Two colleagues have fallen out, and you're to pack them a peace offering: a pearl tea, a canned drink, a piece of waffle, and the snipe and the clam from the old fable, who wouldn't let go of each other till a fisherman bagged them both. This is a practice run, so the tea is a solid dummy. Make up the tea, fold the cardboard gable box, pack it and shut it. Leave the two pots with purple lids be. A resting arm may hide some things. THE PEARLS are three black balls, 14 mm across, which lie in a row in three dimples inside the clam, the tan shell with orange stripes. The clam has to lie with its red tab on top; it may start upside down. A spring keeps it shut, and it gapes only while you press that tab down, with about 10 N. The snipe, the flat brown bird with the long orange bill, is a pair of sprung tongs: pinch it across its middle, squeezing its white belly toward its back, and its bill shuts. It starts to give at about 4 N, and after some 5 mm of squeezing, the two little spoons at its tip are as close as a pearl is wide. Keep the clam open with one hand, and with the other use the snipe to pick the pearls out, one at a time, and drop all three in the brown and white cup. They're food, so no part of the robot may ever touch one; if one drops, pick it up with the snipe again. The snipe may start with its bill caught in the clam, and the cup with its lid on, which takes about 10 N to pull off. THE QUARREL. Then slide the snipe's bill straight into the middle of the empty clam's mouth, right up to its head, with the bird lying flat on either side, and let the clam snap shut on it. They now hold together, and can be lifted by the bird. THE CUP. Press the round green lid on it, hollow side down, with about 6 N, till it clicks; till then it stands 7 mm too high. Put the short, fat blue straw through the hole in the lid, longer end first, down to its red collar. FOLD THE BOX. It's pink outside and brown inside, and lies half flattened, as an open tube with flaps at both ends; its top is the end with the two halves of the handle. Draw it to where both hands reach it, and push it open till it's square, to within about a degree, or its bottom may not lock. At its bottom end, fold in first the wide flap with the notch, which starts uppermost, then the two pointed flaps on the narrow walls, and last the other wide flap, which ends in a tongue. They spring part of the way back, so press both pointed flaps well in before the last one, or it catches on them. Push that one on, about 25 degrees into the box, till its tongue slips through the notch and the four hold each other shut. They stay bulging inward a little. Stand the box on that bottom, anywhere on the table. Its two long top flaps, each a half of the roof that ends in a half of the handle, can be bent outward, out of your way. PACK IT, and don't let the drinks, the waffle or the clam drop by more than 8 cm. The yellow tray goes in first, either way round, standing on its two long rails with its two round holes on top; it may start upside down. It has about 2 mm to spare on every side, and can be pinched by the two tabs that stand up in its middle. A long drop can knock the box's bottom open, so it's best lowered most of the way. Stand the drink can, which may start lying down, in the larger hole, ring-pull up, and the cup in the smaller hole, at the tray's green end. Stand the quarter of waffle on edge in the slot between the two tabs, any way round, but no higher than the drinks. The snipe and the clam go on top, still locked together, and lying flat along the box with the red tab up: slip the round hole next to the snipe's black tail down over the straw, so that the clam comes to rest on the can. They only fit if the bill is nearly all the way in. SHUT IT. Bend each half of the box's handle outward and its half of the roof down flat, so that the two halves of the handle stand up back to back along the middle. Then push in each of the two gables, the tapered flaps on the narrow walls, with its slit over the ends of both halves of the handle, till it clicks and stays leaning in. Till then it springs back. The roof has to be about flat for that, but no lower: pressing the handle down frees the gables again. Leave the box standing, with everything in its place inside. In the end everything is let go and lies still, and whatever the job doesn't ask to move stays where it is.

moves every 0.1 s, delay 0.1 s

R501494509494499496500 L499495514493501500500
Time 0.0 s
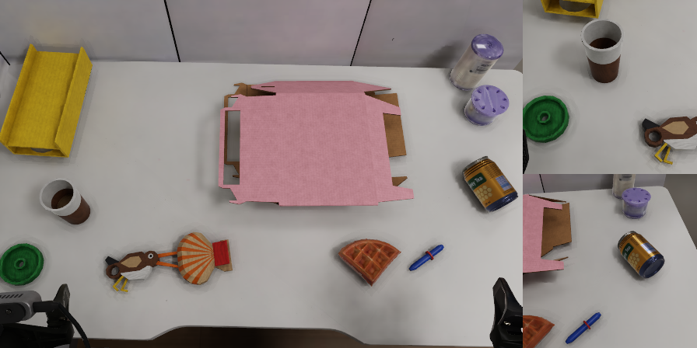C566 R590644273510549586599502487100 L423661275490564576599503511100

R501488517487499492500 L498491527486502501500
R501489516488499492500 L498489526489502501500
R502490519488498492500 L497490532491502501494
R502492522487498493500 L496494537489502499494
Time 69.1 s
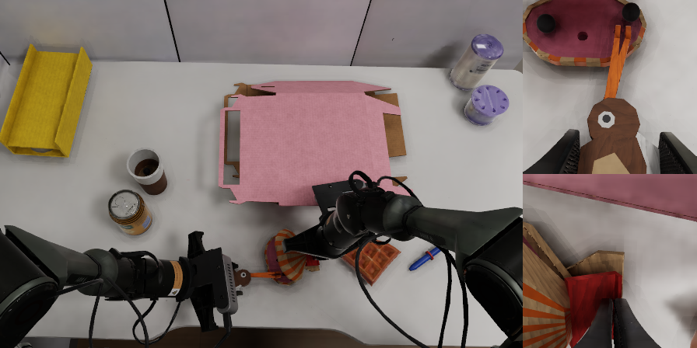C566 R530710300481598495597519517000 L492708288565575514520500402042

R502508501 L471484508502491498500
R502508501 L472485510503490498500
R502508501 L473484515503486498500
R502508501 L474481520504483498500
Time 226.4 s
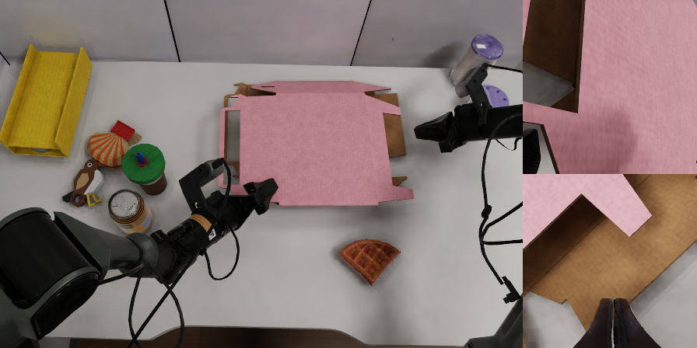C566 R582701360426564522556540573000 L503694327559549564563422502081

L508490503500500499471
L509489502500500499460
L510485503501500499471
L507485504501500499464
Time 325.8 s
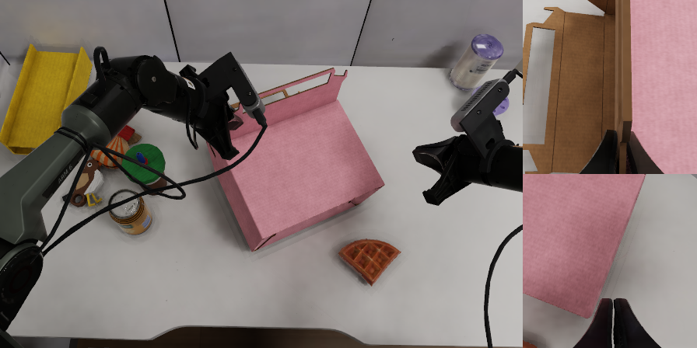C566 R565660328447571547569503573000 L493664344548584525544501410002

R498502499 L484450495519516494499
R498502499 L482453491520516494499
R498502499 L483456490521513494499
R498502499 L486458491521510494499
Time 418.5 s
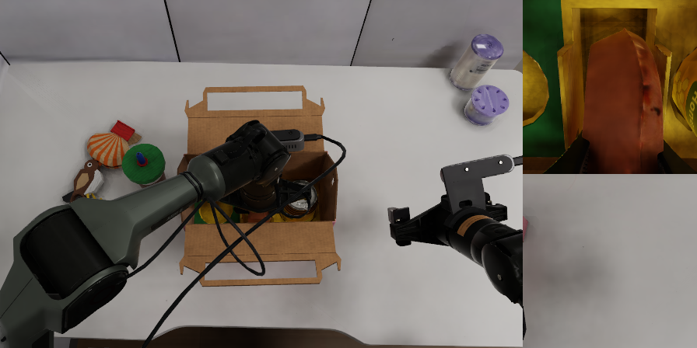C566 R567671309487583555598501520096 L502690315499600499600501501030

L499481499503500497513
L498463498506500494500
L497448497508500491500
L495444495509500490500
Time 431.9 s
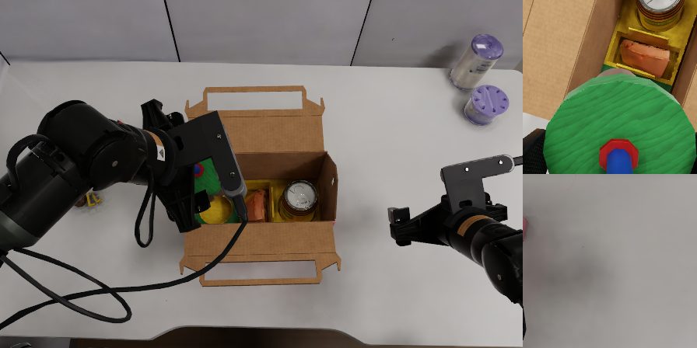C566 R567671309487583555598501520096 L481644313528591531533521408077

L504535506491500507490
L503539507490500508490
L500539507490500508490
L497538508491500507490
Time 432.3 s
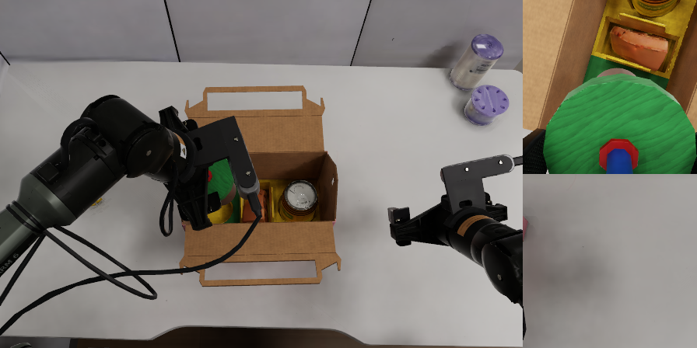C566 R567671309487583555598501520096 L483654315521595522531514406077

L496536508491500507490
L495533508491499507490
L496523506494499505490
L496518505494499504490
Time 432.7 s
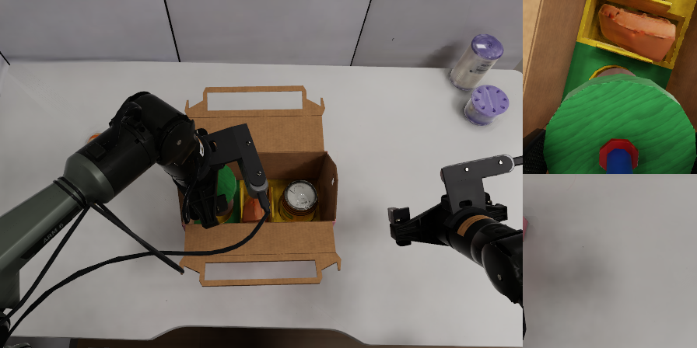C566 R567671309487583555598501520096 L483666317513598512529507405077

L496515505494499504490
L496513504495499504490
L496512503496499504490
L496511502497499503490
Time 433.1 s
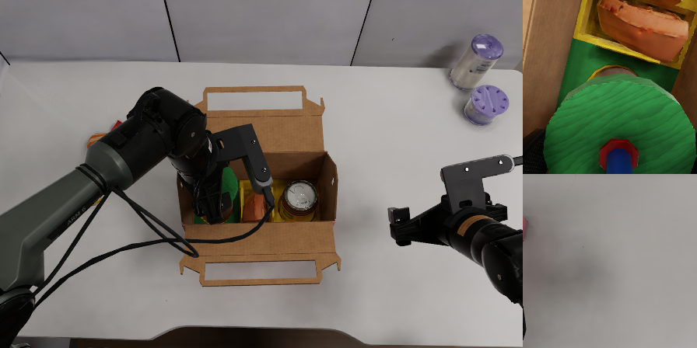C566 R567671309487583555598501520096 L483671318510599507529504404077

L496510502497499503490
L496508502498499502490
L495508502
L495508501
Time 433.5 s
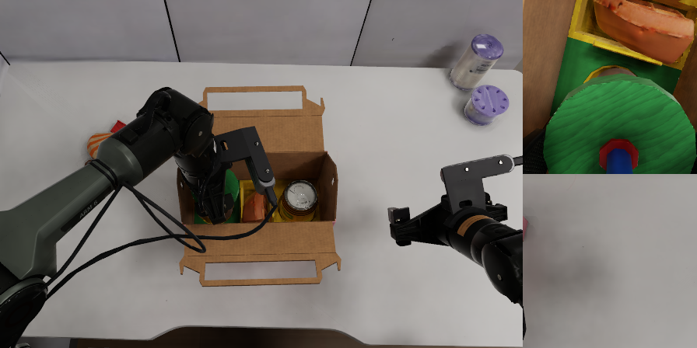C566 R567671309487583555598501520096 L483674319508600504529502404077

L495509501
L495508500
L495507500
L495505500
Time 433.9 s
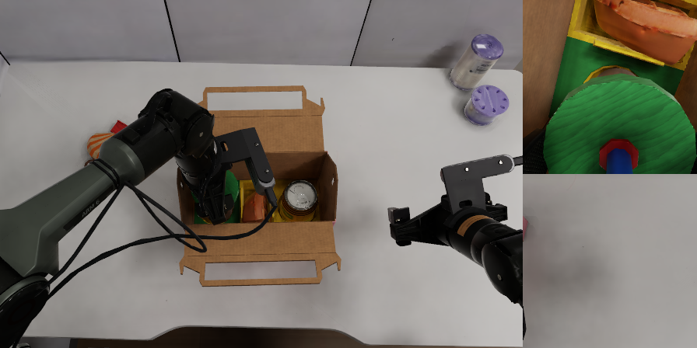C566 R567671309487583555598501520096 L483675319508600504529501404077

L495504500
L495504500
L495504500
L495504500
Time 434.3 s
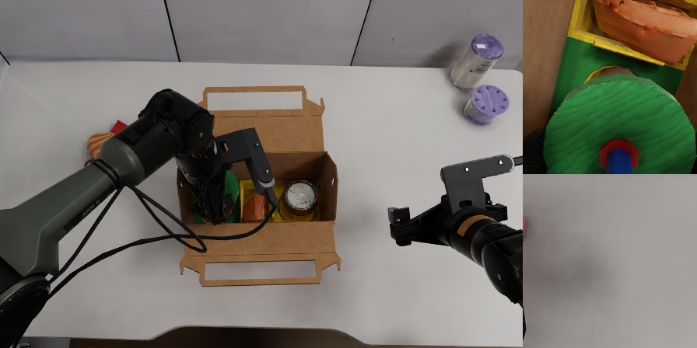C566 R567671309487583555598501520096 L483675319508600504529501404077

L495504500
L496504500
L497502500
hold
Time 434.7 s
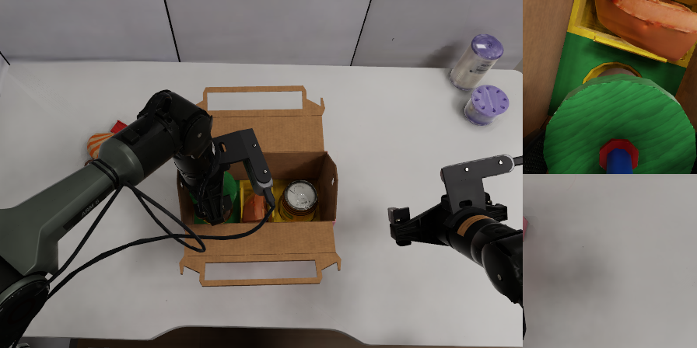C566 R567671309487583555598501520096 L482676319507600503530501405077

hold
hold
hold
hold
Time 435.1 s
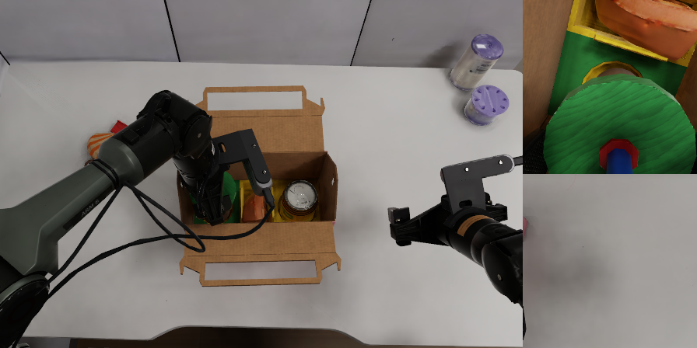C566 R567671309487583555598501520096 L482676319507600503530501405077

hold
L500500500500500500514
L500500500500500500509
L500480497504500497505
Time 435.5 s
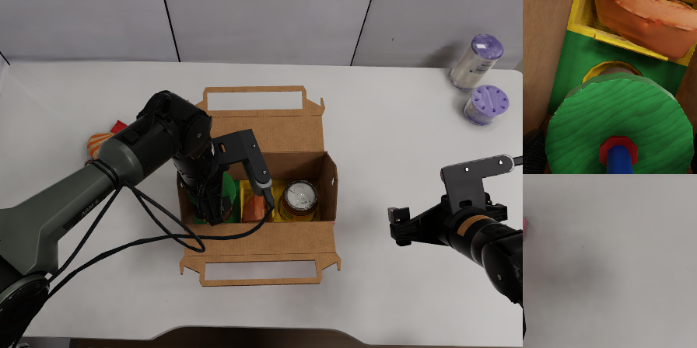C566 R567671309487583555598501520096 L482677319507600503530501405083

L499461493509500494500
L500445489513500490500
L501440487515500489500
L503460489510500492500
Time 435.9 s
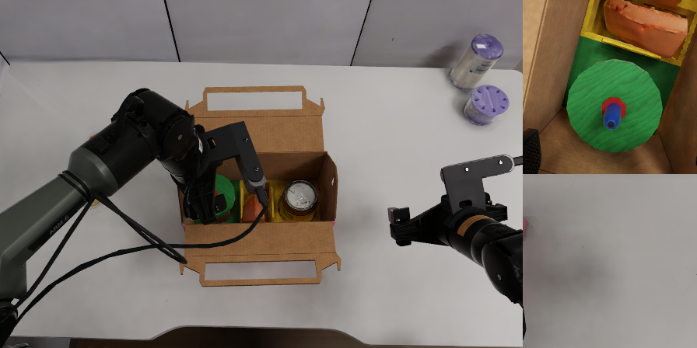C566 R567671309487583555598501520096 L482665318514598513530508405086

L503480493505500496500
L502495496
L501499497
L501499497
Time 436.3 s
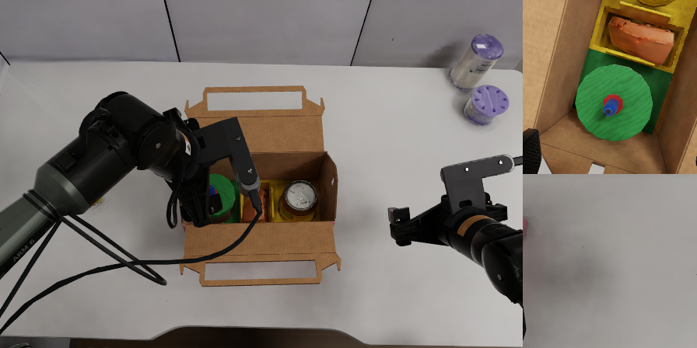C566 R567671309487583555598501520096 L482658316519596519530513406086

L501499498
L501499498
L501498498
L501498498
L501498498
L501498498
L501498498
L501499498
L501499498
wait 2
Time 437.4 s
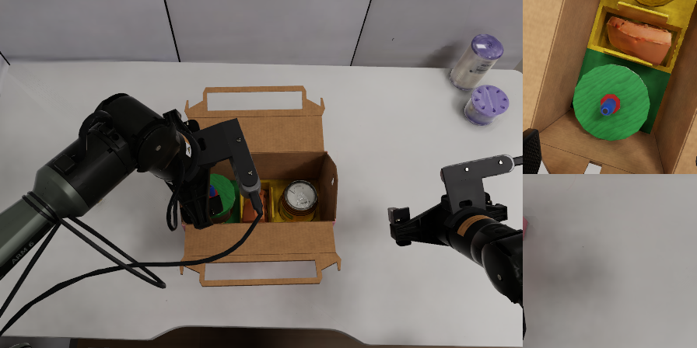C566 R567671309487583555598501520096 L482657315519596519531513406086

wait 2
L485500500501497497495
L471501499503493494495
L459501500504491492500
L472500501503494493500
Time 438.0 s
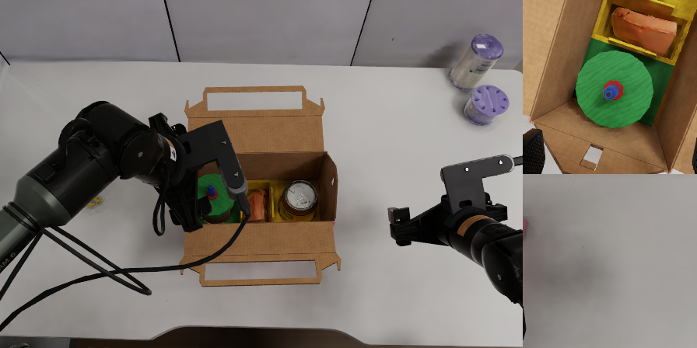C566 R567671309487583555598501520096 L477658315521595522536513408081

L473502500503493493500
L469505498505491493500
L464507496505489492500
L462511502505487493493
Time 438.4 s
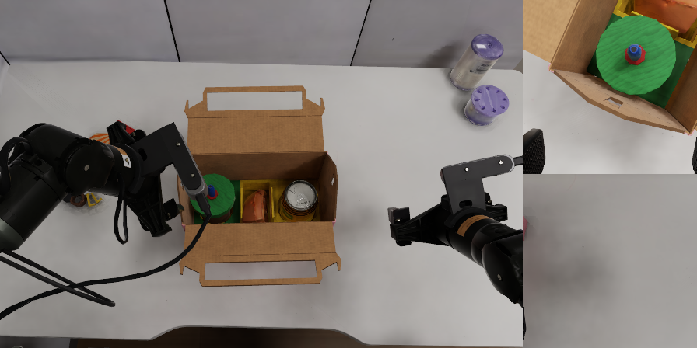C566 R567671309487583555598501520096 L466659314526592528546514412081

L463514507504486494493
L464516511504486494500
L467519515502487495500
L469521519501488496500
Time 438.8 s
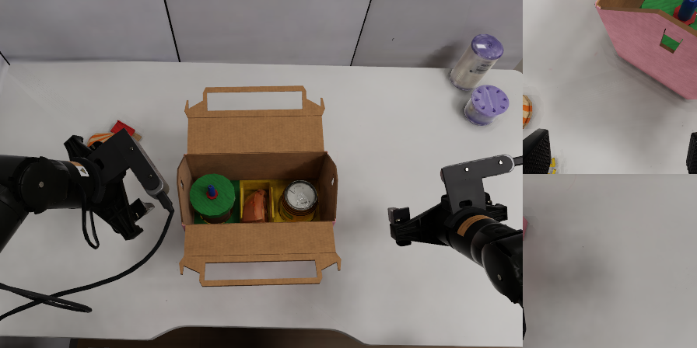C566 R567671309487583555598501520096 L453664315526590536560514421075

L470524522499488497500
L480520517498491498500
L481522517497492498500
L479524520496491498500
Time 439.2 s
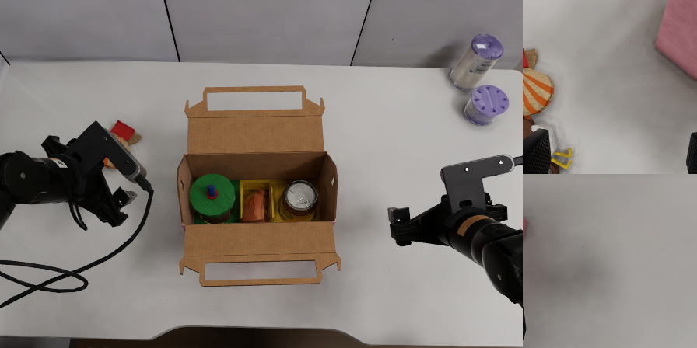C566 R567671309487583555598501520096 L445669321524589540569513429075

L474529524495490498500
L482522518497493499500
L481521518497493499500
L477523519497492499500
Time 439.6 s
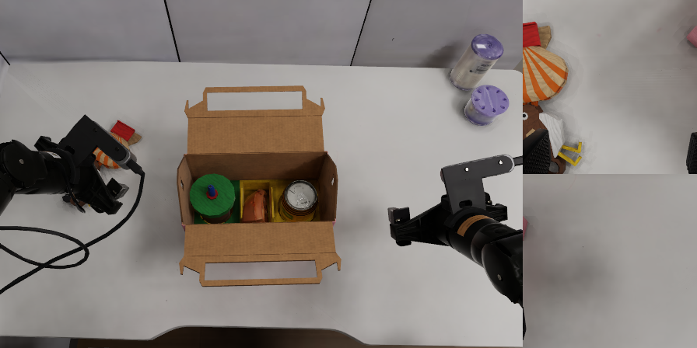C566 R567671309487583555598501520096 L439677326521590537576509435075

L472528522496490499500
L480520517498493499500
L479520515498493499500
L475523515497493499500
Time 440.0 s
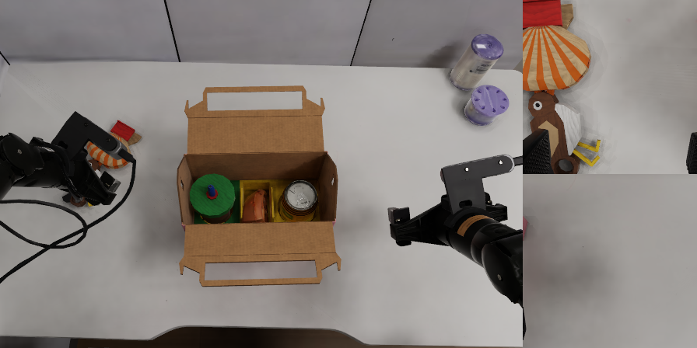C566 R567671309487583555598501520096 L432685330518592535581506442075

L471527515497491499500
L478521512498493499500
L481518510498494499500
L483516508498495499500
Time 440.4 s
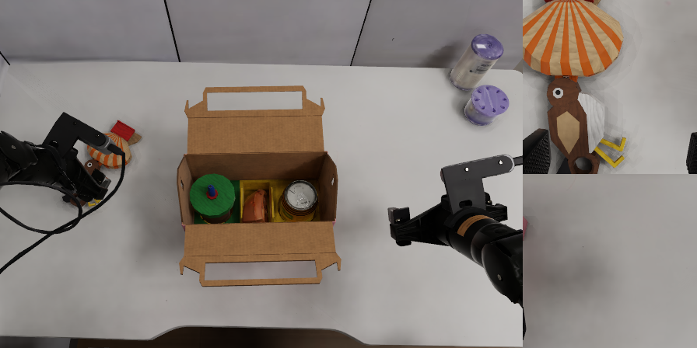C566 R567671309487583555598501520096 L425692333516593533586504448075

L483516507498495499500
L485515506499496499500
L487512506499497499500
L489510506499497499500
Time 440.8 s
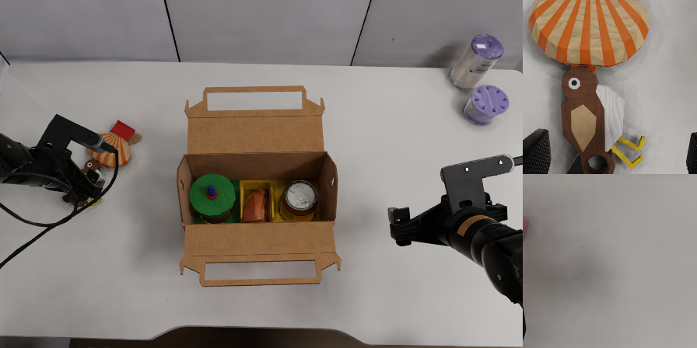C566 R567671309487583555598501520096 L420697334515594532588502453075

L490508505499497499495
L491508505
L491508505500497499500
L491508505
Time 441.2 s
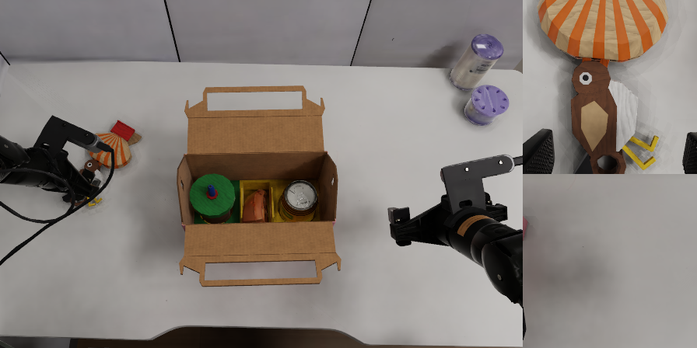C566 R567671309487583555598501520096 L418700335514594531589501455071

L493506505
L495505504
L497503503
L497502503
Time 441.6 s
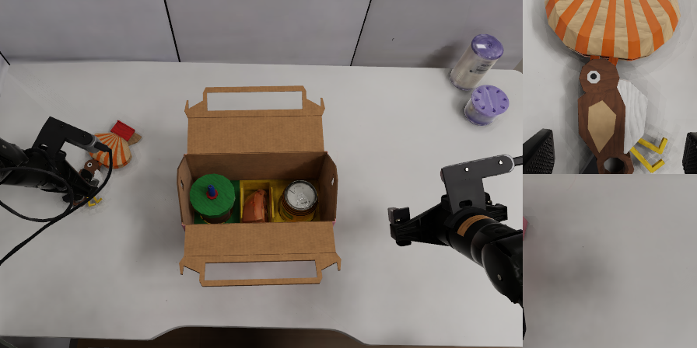C566 R567671309487583555598501520096 L417701335514594532590501456071

L497502503
L497502503
L497502503
L497502503
L497502503
L497502503
L498502503
L499501502
hold
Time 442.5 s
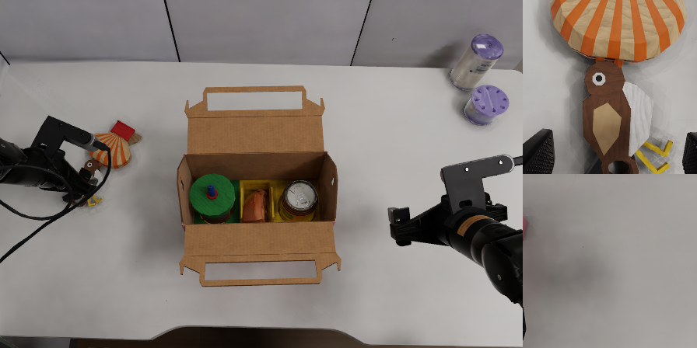C566 R567671309487583555598501520096 L416701336514594532590501457071

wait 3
L502511503
L504519506
L504523508
L504520508
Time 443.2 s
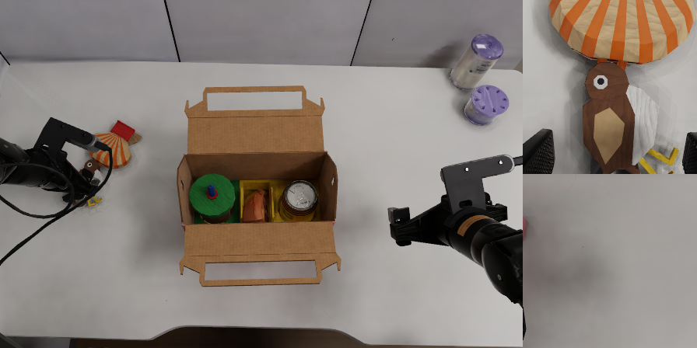C566 R567671309487583555598501520096 L416705337514594531590500457071

L504515508
L504509506
L504507505
L504507504
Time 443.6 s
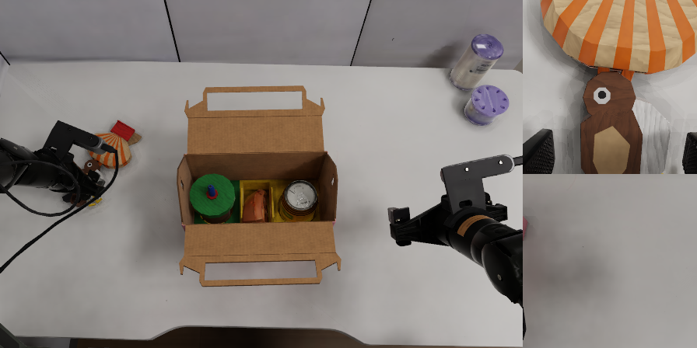C566 R567671309487583555598501520096 L416710339514594531591500458071

L504508504
L504508504
L504508504
L504507504
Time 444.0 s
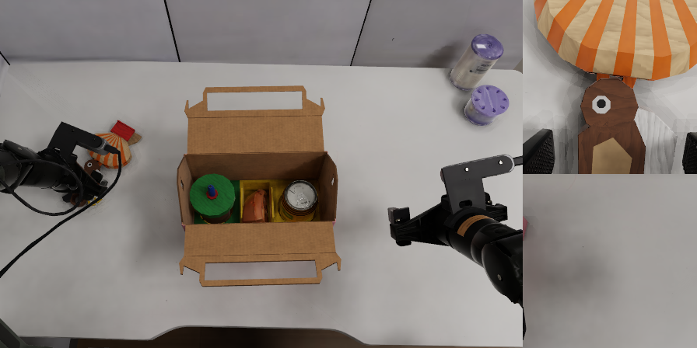C566 R567671309487583555598501520096 L417713340514594531591500458071

L504504503
L503501502
L503500501
L503500501
